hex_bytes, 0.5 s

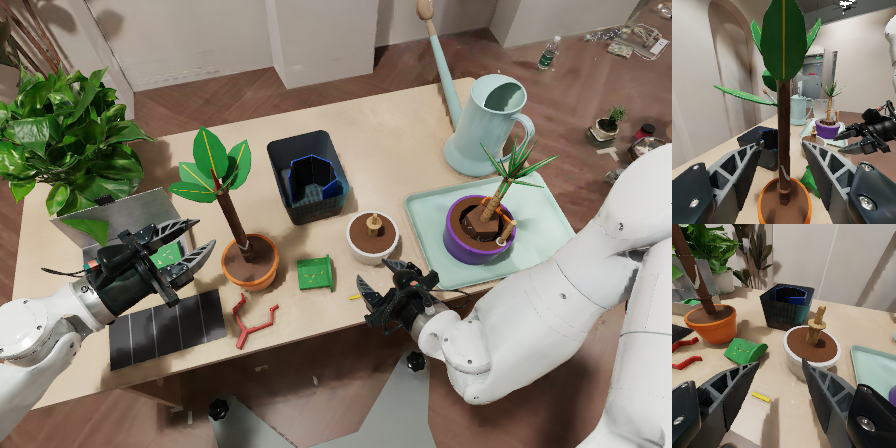R 75 719 298, -49 48 73, 82 -2 57, 51. L -216 580 306, 75 9 66, 66 0 -75, 46. Camera 817, 0 87 49, 100 0 0

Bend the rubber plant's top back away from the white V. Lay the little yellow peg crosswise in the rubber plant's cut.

62B7068497D68F783D5CB800800800800800800762
